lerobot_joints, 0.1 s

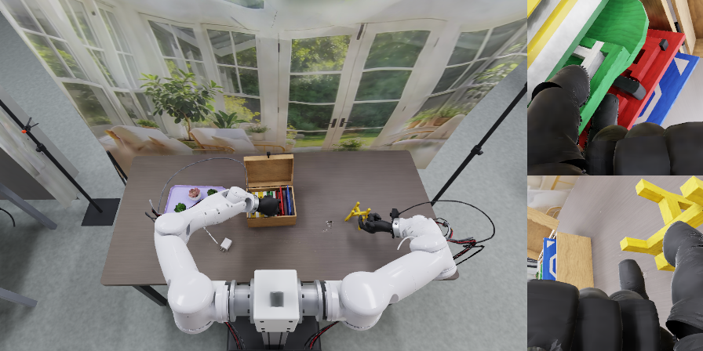R joints -13 -27 -48 -53 -95 47 -66, 448 -423 118, 69 8 -72, 11 -99 -1, 30, tips 9 -121 196, 12 -166 192, -2 -123 118, 10 -123 107, 24 -120 99. L joints 22 -60 11 -72 96 -18 26, 513 7 104, 40 -2 -92, 7 -100 5, 17, tips -17 126 195, -18 153 192, -28 122 116, -12 121 111, 6 120 103. Camera -180 16 1365, 57 1 -82, -1 -100 -2
{"right_j1.pos": -12.8, "right_j2.pos": -26.9, "right_j3.pos": -48.5, "right_j4.pos": -52.8, "right_j5.pos": -94.9, "right_j6.pos": 47.4, "right_j7.pos": -65.9, "right_grip.pos": 32, "right_thumb_x.pos": 8.7, "right_thumb_y.pos": -121.3, "right_thumb_z.pos": 196.3, "right_index_x.pos": 11.6, "right_index_y.pos": -165.7, "right_index_z.pos": 192.4, "right_middle_x.pos": -2.5, "right_middle_y.pos": -122.7, "right_middle_z.pos": 118.3, "right_ring_x.pos": 10.0, "right_ring_y.pos": -123.2, "right_ring_z.pos": 107.3, "right_little_x.pos": 23.6, "right_little_y.pos": -120.4, "right_little_z.pos": 99.1, "left_j1.pos": 21.8, "left_j2.pos": -60.3, "left_j3.pos": 11.3, "left_j4.pos": -72.0, "left_j5.pos": 96.0, "left_j6.pos": -18.2, "left_j7.pos": 25.9, "left_grip.pos": 19, "left_thumb_x.pos": -17.1, "left_thumb_y.pos": 125.9, "left_thumb_z.pos": 194.7, "left_index_x.pos": -17.7, "left_index_y.pos": 152.6, "left_index_z.pos": 191.9, "left_middle_x.pos": -27.5, "left_middle_y.pos": 122.3, "left_middle_z.pos": 116.4, "left_ring_x.pos": -11.9, "left_ring_y.pos": 120.5, "left_ring_z.pos": 111.2, "left_little_x.pos": 6.1, "left_little_y.pos": 119.6, "left_little_z.pos": 103.5}

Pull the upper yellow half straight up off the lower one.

{"right_j1.pos": -22.1, "right_j2.pos": -32.8, "right_j3.pos": -46.2, "right_j4.pos": -43.6, "right_j5.pos": -88.8, "right_j6.pos": 50.7, "right_j7.pos": -68.6, "right_grip.pos": 31, "right_thumb_x.pos": 8.6, "right_thumb_y.pos": -121.2, "right_thumb_z.pos": 196.3, "right_index_x.pos": 11.6, "right_index_y.pos": -165.8, "right_index_z.pos": 192.5, "right_middle_x.pos": -2.5, "right_middle_y.pos": -122.7, "right_middle_z.pos": 118.3, "right_ring_x.pos": 10.0, "right_ring_y.pos": -123.2, "right_ring_z.pos": 107.3, "right_little_x.pos": 23.6, "right_little_y.pos": -120.4, "right_little_z.pos": 99.1, "left_j1.pos": 21.8, "left_j2.pos": -60.3, "left_j3.pos": 11.3, "left_j4.pos": -72.0, "left_j5.pos": 96.0, "left_j6.pos": -18.2, "left_j7.pos": 25.9, "left_grip.pos": 22, "left_thumb_x.pos": -16.6, "left_thumb_y.pos": 126.3, "left_thumb_z.pos": 194.5, "left_index_x.pos": -17.5, "left_index_y.pos": 152.2, "left_index_z.pos": 191.7, "left_middle_x.pos": -27.5, "left_middle_y.pos": 122.3, "left_middle_z.pos": 116.4, "left_ring_x.pos": -11.9, "left_ring_y.pos": 120.5, "left_ring_z.pos": 111.2, "left_little_x.pos": 6.1, "left_little_y.pos": 119.5, "left_little_z.pos": 103.5}
